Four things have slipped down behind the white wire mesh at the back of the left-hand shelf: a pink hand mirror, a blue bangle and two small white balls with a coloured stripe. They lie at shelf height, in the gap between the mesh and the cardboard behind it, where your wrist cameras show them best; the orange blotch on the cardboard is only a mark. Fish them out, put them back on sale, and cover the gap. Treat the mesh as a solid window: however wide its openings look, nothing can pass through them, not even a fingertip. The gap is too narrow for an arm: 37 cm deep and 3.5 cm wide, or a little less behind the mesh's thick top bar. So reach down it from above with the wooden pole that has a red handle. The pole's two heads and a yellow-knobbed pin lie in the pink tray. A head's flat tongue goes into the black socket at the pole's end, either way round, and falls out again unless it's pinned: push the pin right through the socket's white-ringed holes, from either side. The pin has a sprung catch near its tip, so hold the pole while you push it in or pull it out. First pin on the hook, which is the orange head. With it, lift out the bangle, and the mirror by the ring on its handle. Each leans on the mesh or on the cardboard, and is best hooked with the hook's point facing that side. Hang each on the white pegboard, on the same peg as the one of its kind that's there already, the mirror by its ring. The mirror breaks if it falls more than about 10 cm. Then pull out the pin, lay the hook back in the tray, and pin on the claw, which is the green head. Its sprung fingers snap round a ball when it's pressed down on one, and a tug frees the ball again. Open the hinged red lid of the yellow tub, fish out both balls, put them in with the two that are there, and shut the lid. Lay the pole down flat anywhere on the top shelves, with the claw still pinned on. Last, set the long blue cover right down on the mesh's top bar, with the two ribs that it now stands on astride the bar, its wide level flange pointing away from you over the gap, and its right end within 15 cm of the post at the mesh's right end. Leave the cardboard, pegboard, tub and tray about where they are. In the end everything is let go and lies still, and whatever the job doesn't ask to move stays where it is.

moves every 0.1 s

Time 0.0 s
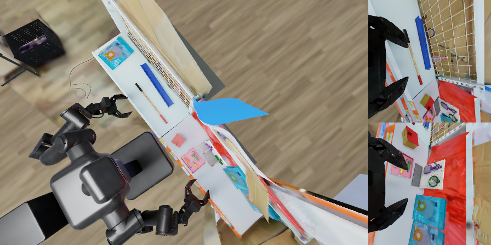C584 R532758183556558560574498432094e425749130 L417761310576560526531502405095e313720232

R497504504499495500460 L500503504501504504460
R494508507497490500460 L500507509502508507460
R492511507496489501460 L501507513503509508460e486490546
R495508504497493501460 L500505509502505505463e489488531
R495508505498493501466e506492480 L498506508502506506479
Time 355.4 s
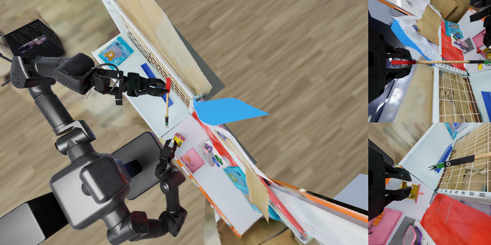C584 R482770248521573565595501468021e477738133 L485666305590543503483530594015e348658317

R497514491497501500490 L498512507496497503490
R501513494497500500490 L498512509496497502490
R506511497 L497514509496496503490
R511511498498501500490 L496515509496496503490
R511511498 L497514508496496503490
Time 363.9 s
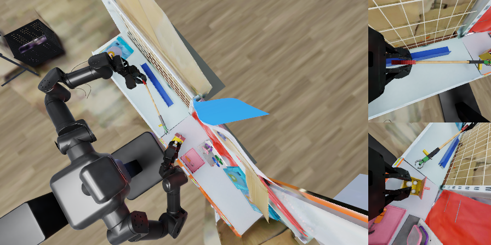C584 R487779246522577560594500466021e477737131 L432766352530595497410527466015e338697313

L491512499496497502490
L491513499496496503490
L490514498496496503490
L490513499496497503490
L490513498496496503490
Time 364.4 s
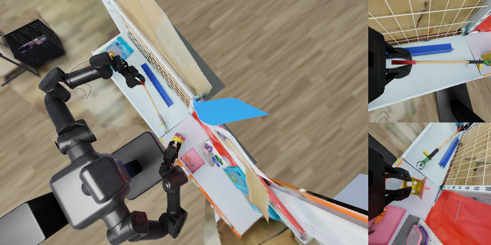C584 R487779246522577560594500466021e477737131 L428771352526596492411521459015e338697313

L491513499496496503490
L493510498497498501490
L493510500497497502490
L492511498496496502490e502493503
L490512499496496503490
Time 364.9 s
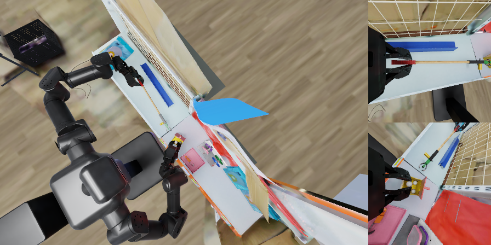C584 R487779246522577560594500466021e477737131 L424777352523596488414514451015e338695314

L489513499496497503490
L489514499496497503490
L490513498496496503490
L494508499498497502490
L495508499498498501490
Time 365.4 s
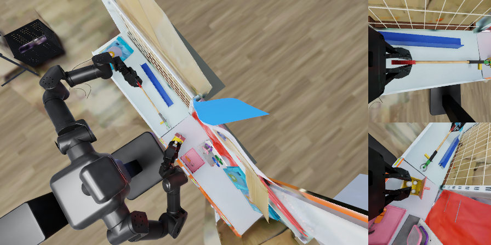C584 R487779246522577560594500466021e477737131 L419783352520597483417508445015e340693315

L494510498497497501490
L492512498496497502490
L493511499497497502490
L493509500498498502490e502503501
L495508498497498502490
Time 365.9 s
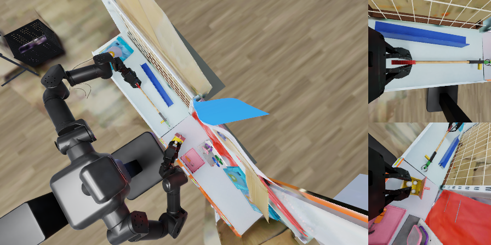C584 R487779246522577560594500466021e477737131 L416788352518596479420502440015e341693316

L496507498498498501490
L499506499
L499507499
L499508499
L500506499
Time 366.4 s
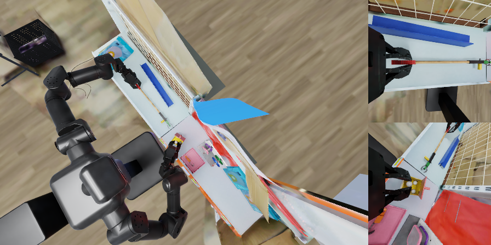C584 R487779246522577560594500466021e477737131 L415791352518596479421501438015e341696316

L500505498499500500490
L500505498
L500505499
L500505499
L500505498
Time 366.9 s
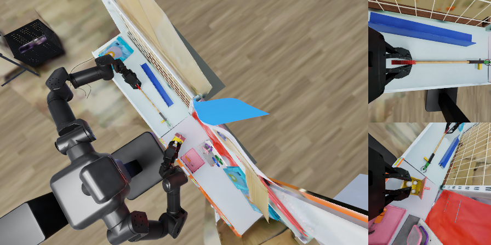C584 R487779246522577560594500466021e477737131 L415794352518596478421501438015e341699315

L500504498
L501504499
L501504499
L501505498
L500505498
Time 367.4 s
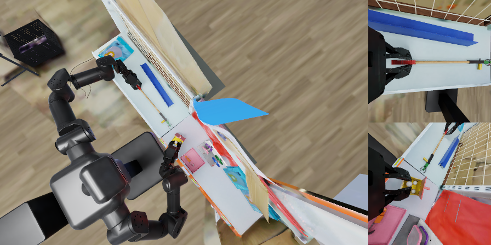C584 R487779246522577560594500466021e477737131 L415796352518596478421501438015e342701315

L500505498
L500503499
L499502499
L499502499
L499502499
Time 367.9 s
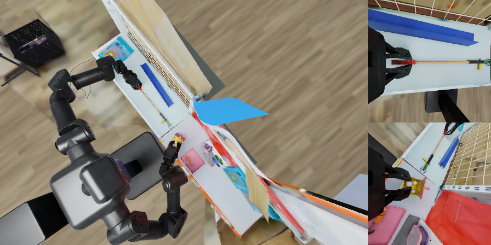C584 R487779246522577560594500466021e477737131 L415796352518596478421501438015e342702314

L499502498
L499502498
L499501498
L499502498
L499502498
L499502498
L499502498
L499501498
L499501499
L499501499
L499501499
L499502499
L499502499
L499501499
L499501499
R502505503 L499501499499500501519
R504510506 L499501499499500501519
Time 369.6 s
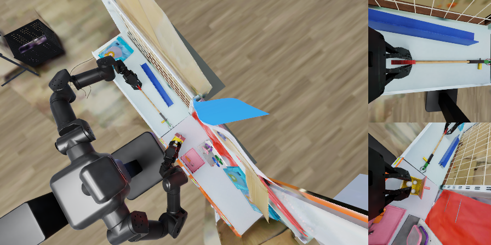C584 R488781246522577560594499466021e477737132 L415797351517596477421500439021e342702314

R502508506 L499501499500500500516
R502507506 L500500501500500500507
R504509507
R503509505 L501493501501500500507
R501506504 L500487500502500500507
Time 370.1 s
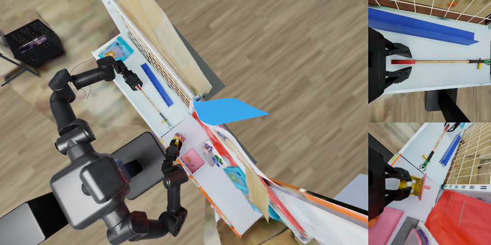C584 R489785249522577560594499466021e477738133 L415796351517596478421500438035e342701315

R500504503 L500484501502500501505
R501504503 L499485500
R501503503 L500489500
R501505504 L499489501505501504500
R501506505 L499487501509501507500
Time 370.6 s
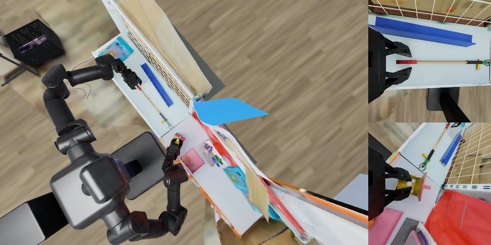C584 R490787250522577560594500466021e477738134 L415789352513598484422500438038e341692316

R501507504 L500486499509502507500
R501505503 L499488496508502507500
R502504501 L501487497509502508500
R501503501 L503486498508502507500
R501503500499500501514 L502492498504491504500
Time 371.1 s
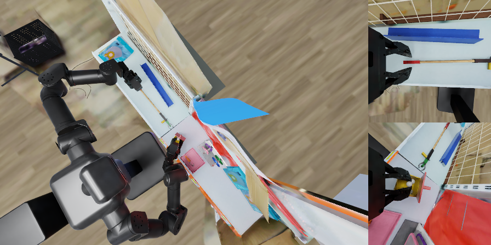C584 R490789251522576561594500466021e477738134 L414783352500600499422500437038e343686318

R500503499499500501509 L500498498501481501500
R500503499499500500507 L499499500501468501500e522469510
R500503499499500500507 L500499500500458500500
R498498496499500500507 L499499500501468502500
R496493493499500500507 L499500501501481502500
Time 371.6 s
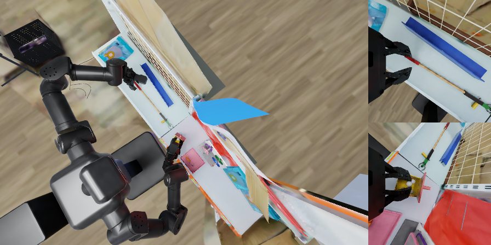C584 R490788250522577560594500466024e477738134 L414783351501600499468500405038e353676322

R495490493500500500506 L500500501500485501500
R496488494 L501499501500484500500
R496488493 L502499502500484500500
R497488494 L501499501500486500500
R495490494 L501499502501486500500
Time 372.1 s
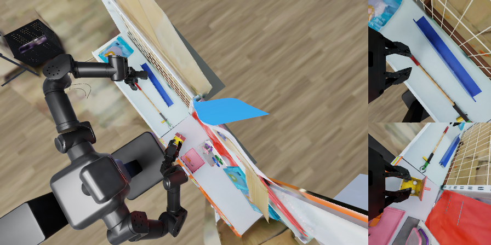C584 R487782247521577560594500466028e477738132 L414783351500600499496499400038e357674323

R494490493 L501499501500485500500
R493491491 L502499502500484500500
R493491491 L501500502501484500500
R493491491 L501500502500484500500
R493491493 L501499501500485500500
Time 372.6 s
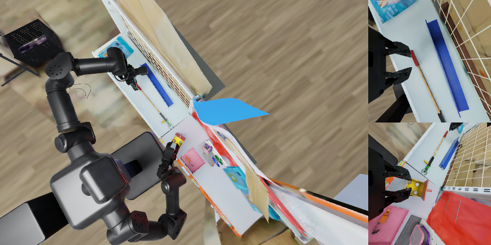C584 R484777243521577560594500466028e476737130 L414783351501600499526499403038e360675324

R497495496 L501499502501472500500
L501499501500459500500
L499500504500451500500
L497501504500448501500
L494502503499447502500
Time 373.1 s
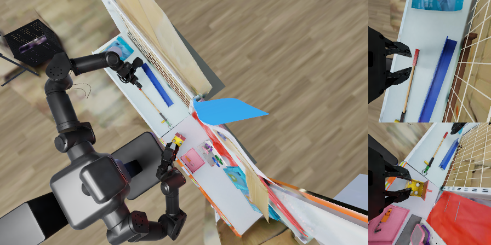C584 R483776243522577560594500466028e476737129 L416782352501600501584500446038e355679323

L494501501499449501500
L498501498500452500500
L502500496500454499500
L503499496500465499500
L502499496500475499500
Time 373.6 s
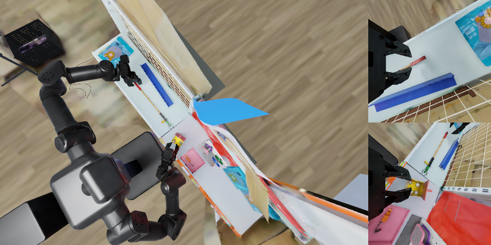C584 R483776243522577560594500466028e476737129 L414783352500600501597500523038e343685318

L508498500501486499489
L513499502502494499489
L516498505503497499491
L515499504503498499500
L514500503504498500500
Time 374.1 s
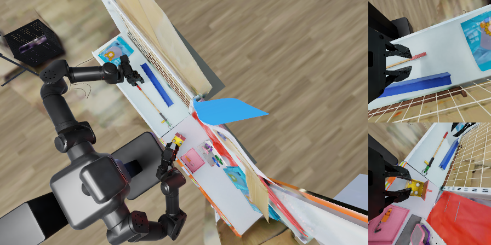C584 R483776243522577560594500466028e476737129 L420782355501600506594497534028e347683320

L514500503503497500500
L511500501502498500500
Re504497499 L511500503503498500500
Re504497499 L513501503503498499500
L514500503503498499500
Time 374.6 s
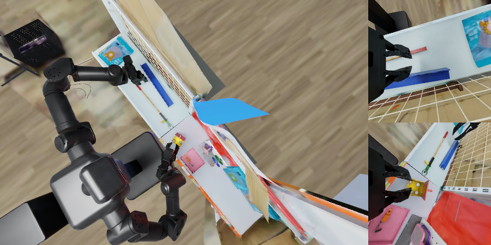C584 R483777242522577560594500466028e477737129 L427782356502599511592494538028e353680322

L514500504503497500500
L515499504503497500500e513503504
L515499504503497500500e511505503
L511502501502498500500
L512501501502498500500
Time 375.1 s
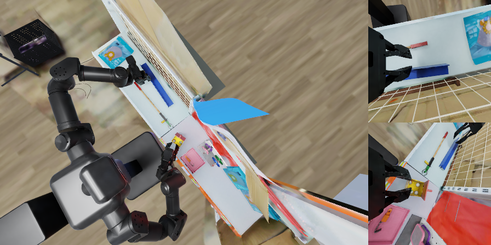C584 R483776243522577560594500466028e477737129 L433782358501599517590491543028e359681324

L514499504503497499500
L516499505504497499500
L515500504503497499500
L515500503503498499500e510508502
L513500503503498499500
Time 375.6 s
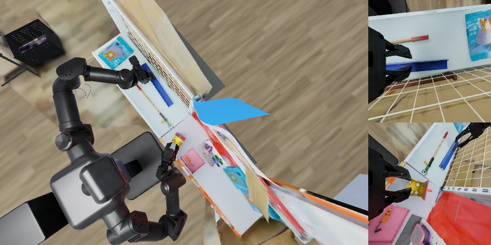C584 R483776243522577560594500466028e477737129 L439781361502597523588487546028e364682325

L511501501502498500500
L508500501
L509499501501499499500e504509500
L509500502502498499500e504512500
L508502501501497499500
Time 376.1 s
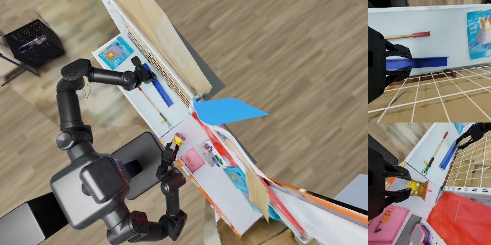C584 R483776243522577560594500466028e477737129 L444781362502596526586485549028e367685325

L507502500501498500500
L508500501
L508499501501499500500
L507499502502499499500e502512499
L507500501e500514499
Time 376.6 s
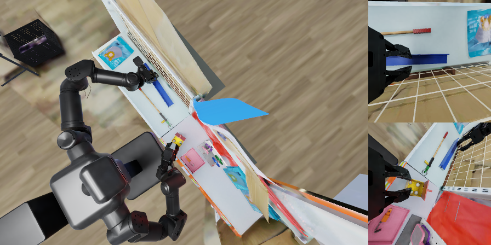C584 R483776243522577560594500466028e477737129 L447781364502596530585483550028e371687325

L504503498500498500500
L504501500
L507500500
L506500501501499499500
L506500500e502511499
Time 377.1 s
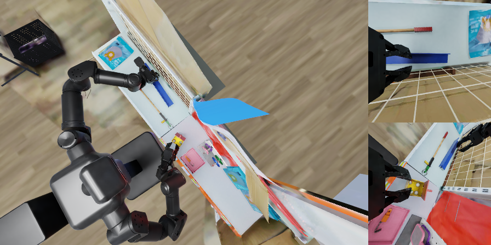C584 R483776243522577560594500466028e477737129 L449781364501595531584482552028e372689325

L506500500501499500500e502512498
L505502499
L506501499501499499500
L505500501
L504500499
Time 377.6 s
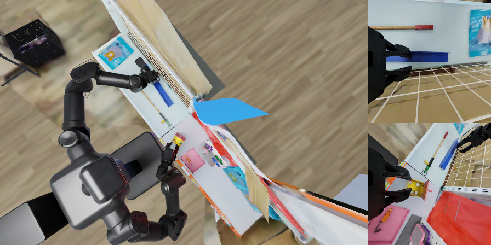C584 R483776243522577560594500466028e477737129 L451781365501595532583481553028e373692325

L502500499
hold
L502500499
L502499499
hold
L502500499
L502500500
hold
L502499499
L502499499
L502499499
L502499499
L502499499
L502499499
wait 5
R502495502499501501500 L498501497499501501500
R505490504498503501500 L496501494497502501500
R508486508498504501500 L495500494497503501500
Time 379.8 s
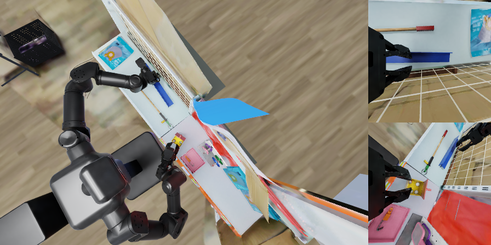C584 R484775243522578558593500464028e478737131 L451782363501595530584482552028e373692325

R507486508498503501500 L495499495497503500500
R507486508498503501500 L496499494497503500500
R506486508498503501500 L495498495498503500500e490504499
R506486508498503501500 L496498494498503501500e490505498
R505488507498503500500e519486510 L494502494497503501500
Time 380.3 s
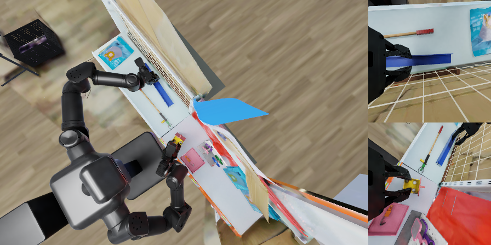C584 R487768246523582552591501458028e484735141 L449781359502597525587486547028e369693324

R506489508498502500500e521482509 L495502494497503500500
R509490507498502500500 L494500494497503500500
R511489509498503500500 L494500493497504501500
R508489510498503500500e518482512 L494500493497504501500
R507489511499502500500e521478510 L494500493497503501500
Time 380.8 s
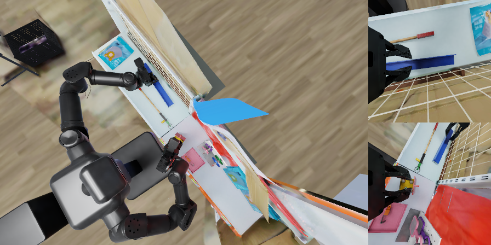C584 R490763250525584548588501453028e492728147 L446782356502598520590489542028e365692324

R510489508498502500500 L494499493497503501500
R509489508498502500500 L495499494497503500500
R508494511 L495498493497504500500
R507500513e513482506 L494499492496504501500
R507503513e514479505 L494499491496504501500e492503498
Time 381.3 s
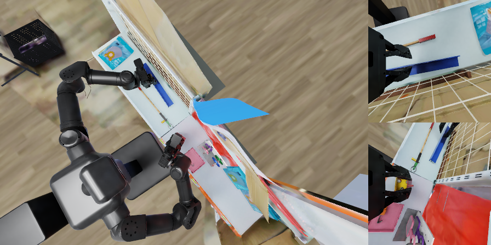C584 R493761254524585546587502451028e498722151 L443782351502599514593493537028e363691324

R512501510 L494498493496504500500e491503498
R511501512 L491501491496505501500
R506501510 L493501494497503501500
R501505504e506490500 L494501492497504501500
R499509501e505491496 L492500490496505501500
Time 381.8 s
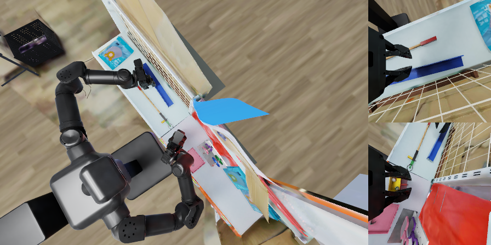C584 R497763259525585546587501451028e501717153 L440781347502600507596497528028e359691323

R501510498 L490500489495505501500
R500510499 L490500489495506501500
R499508499 L493500493496504501500
R496506494 L496501498498507501500
R493504490e502496489 L498500501500512500500
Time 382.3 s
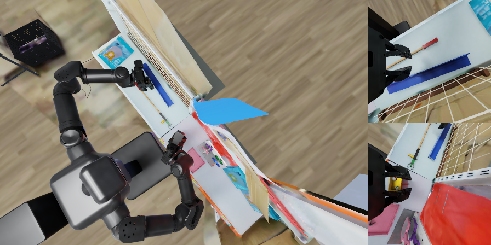C584 R496766257526585546587500451028e501717151 L437781342500600500599500516028e358690323

R491505487e502495487 L499500502501513500500
R494503490 L499500502500509500500
R494504491 L500500502500515500500
R493506490 L500500502500524500500
R492508488 L500500502500526500500
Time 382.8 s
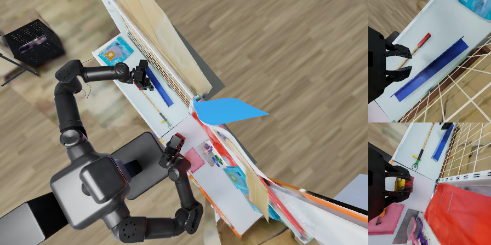C584 R493768252526585546587500451028e501716146 L437781342500600500598500483028e360691323

R493506490 L500500502500519500500
R493508490e501497491 L501500502500520500500
R494510490e500496490 L500500502500525500500
R494510489 L501499502500526500500
R495508492 L501499502500520499500
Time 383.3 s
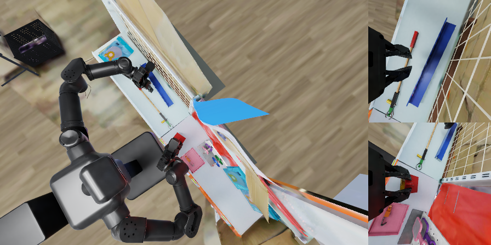C584 R490772248526585546587500451028e500716142 L437782342500600500584500446028e365691324

R494510493 L501499502500520499500
R494512494 L500498502500524500500
R493514493 L503497501500526500500
R494512494 L504497502500520499500
R495512495 L503497501500520499500
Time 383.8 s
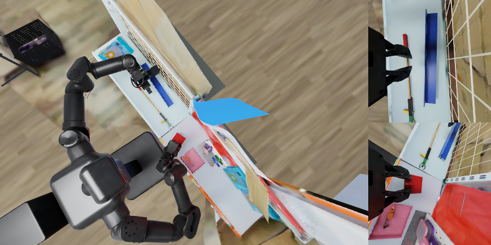C584 R488777245526585546587500451028e498718139 L436782343500600500552500415028e373691325

R496513496 L501498501500524500500
R496516495 L503497499500527499500
R497513496 L504498498500521499500e503489501
R498507497 L502498496499530500500e497481502
R499502499 L498497501501543501500
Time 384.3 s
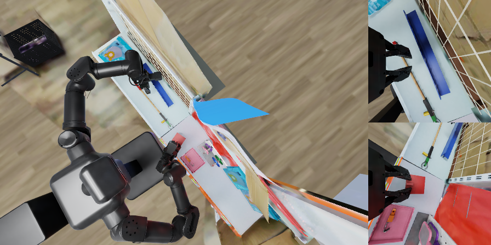C584 R487782244526585546587500451028e497719137 L437782343501600500512500401028e375688325

R498496497 L499496499501542500500
R497490495 L498497495500538501500e486482501
R497486496 L495498494499532502500e487485500
R499485497 L495499497500523502500
R499486497 L496499501500517501500
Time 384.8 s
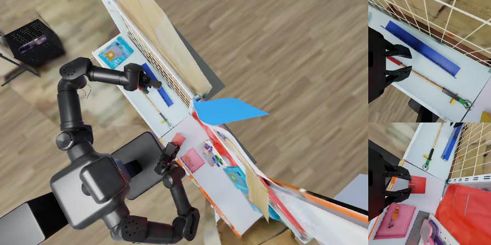C584 R485777242525585546587500451028e498718136 L438781343500600499459500409028e370682325

R499485496 L497500499500513500500
R499484496 L497500500500510500500
R499484497 L498500500500510500500
R499484497 L499500501500509500500
R499486497e506488498 L498500500500508501500
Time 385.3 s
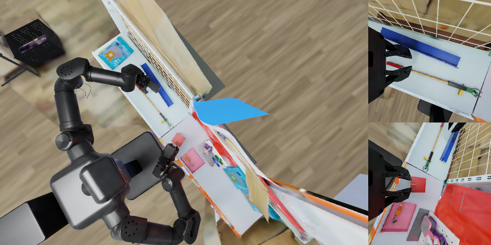C584 R484771239525585546587500451028e499715135 L437781343500600499442500419028e367681325

R500491499e506489499 L503500503498509499500
R501496499 L507501505496509496500
L505500509496506496500
L504500508496505497500
L504501507497506497500
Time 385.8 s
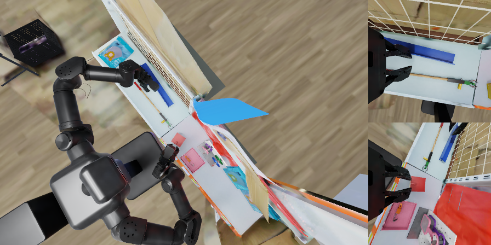C584 R484769239526585546587500451028e500713134 L442781345506600493430499429028e365681325

L503502506497506498500
L502502505497504498500
Re504493501 L503502506497504498500
Re504492501 L502501505497504498500
L503501504498503498500
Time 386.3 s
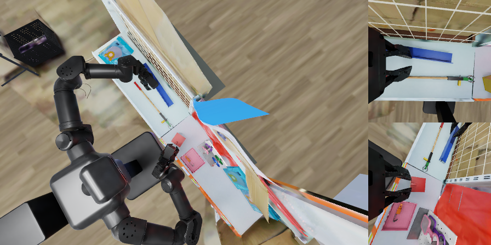C584 R484769239526585546587500451028e501711134 L444781347510599487424499435028e366682325

L503501503498503499500
L503501503498504499500
L503500504498503498500
L500500503
L500501503499502500500
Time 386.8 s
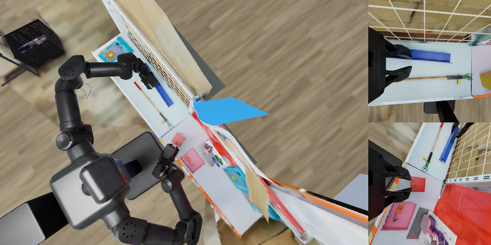C584 R484769239526585546587500451028e501711134 L445781348512598483421499439028e367682325

Re504493501 L502501502498503499500
Re504492501 L503500504498503498500
L502500504498503499500
L503501503498503499500
L503501503498503498500
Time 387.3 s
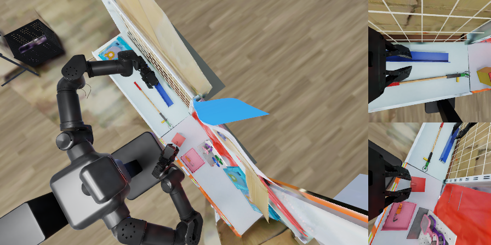C584 R484769239526585546587500451028e502709135 L448781349514597479416500445028e369683325

L501501503499503499500
L500501503
hold
hold
hold
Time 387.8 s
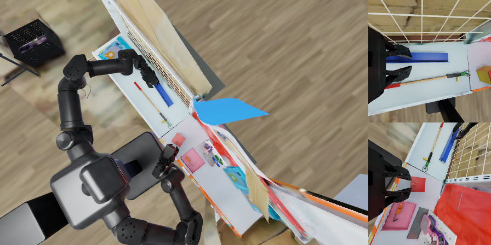C584 R484769239526585546587500451028e502709135 L448781350514597478415500447028e371683325

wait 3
L500506499
L501512498
L501511498
L499511499
L500512499
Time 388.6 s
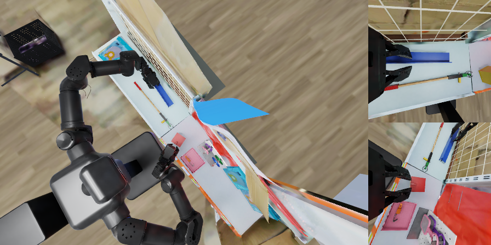C584 R484769239526585546587500451028e502709135 L449786349514597478415500447028e372685325

L499514499
L499513499
L498509500
L498505500
L499503500500499500472
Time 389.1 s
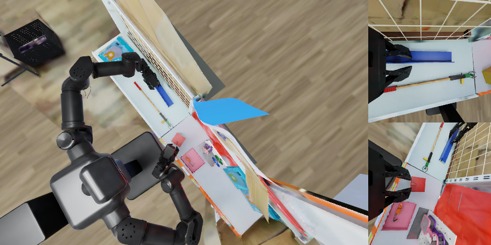C584 R484769239526585546587500451028e502709135 L449790349514597478415500447028e374686325

L500502500500499500472
L499501499500500500480
hold
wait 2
L499482498
L498464497
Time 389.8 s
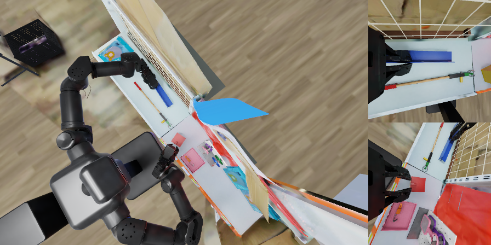C584 R484769239526585546587500451028e502709135 L447788348512597477415499447004e372686325

L506450499500499498496
L512446498
L514444497501498498496
L514443497
L514443497
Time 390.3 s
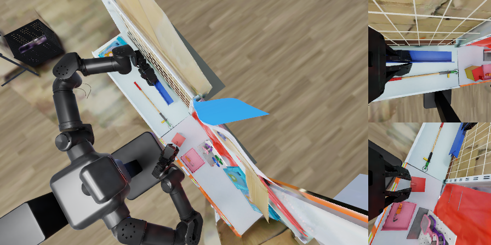C584 R484769239526585546587500451028e502709135 L450764346513597477417498445004e366679325

L514444498500499498496
L514444498500498498496
L514444497
L514443496501499498496
L513443496501498498496
